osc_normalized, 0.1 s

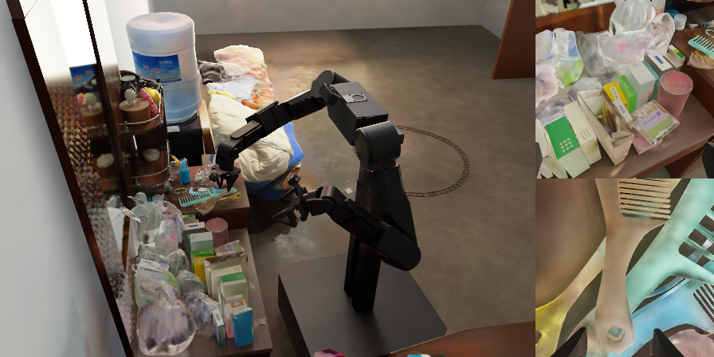R 533 -248 31, 13 3 -99, 71 -70 7, 39. L 430 204 239, 79 -45 -42, -50 -87 0, 99. Base. Camera 794 1466 1254, -21 -80 -56, -97 25 0

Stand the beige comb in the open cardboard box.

[0.002, -0.011, -0.013, -0.006, 0.004, -0.006, 0.24, 0.000, 0.000, 0.000, 0.000, 0.000, 0.000, -0.99, 0.000, 0.000, 0.000]
